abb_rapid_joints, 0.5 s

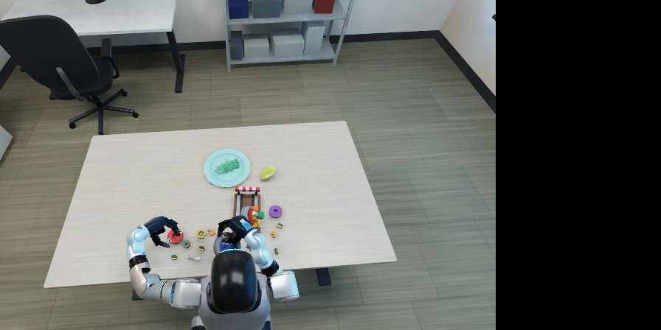R joints -18 -8 29 -38 -46 28 31, 214 51 194, -40 84 -36, 76 52 38, 12, tips -53 73 111, -49 91 118, -62 49 36. L joints -23 54 6 34 -5 -32 -58, 240 252 144, -44 -52 -73, 80 -59 -7, 45, tips 4 54 125, 4 108 132, 42 42 54. Camera -154 -32 1215, 56 -3 -83, -7 -100 -1
T_ROB_R: MoveAbsJ [-17.8,-8.2,29.0,-37.8,-46.3,28.2,30.9], vmax, fine, tool0;
T_ROB_R: g_MoveTo 11.7;
T_ROB_R: Set_thumb [-52.8,73.2,111.1];
T_ROB_R: Set_index [-48.6,91.2,118.4];
T_ROB_R: Set_middle [-62.0,48.8,35.9];
T_ROB_L: MoveAbsJ [-23.0,53.5,5.6,33.8,-4.9,-32.4,-57.9], vmax, fine, tool0;
T_ROB_L: g_MoveTo 44.7;
T_ROB_L: Set_thumb [4.0,54.2,124.6];
T_ROB_L: Set_index [4.4,108.2,131.6];
T_ROB_L: Set_middle [41.8,41.8,54.1];

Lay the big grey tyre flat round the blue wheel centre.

T_ROB_R: MoveAbsJ [-34.6,-5.9,33.3,-4.9,-44.6,26.6,35.3], vmax, fine, tool0;
T_ROB_R: g_MoveTo 0.0;
T_ROB_L: MoveAbsJ [-17.8,55.1,9.3,28.4,-1.7,-35.0,-51.3], vmax, fine, tool0;
T_ROB_L: g_MoveTo 51.2;
T_ROB_L: Set_thumb [3.8,54.8,124.6];
T_ROB_L: Set_index [4.2,107.6,131.5];
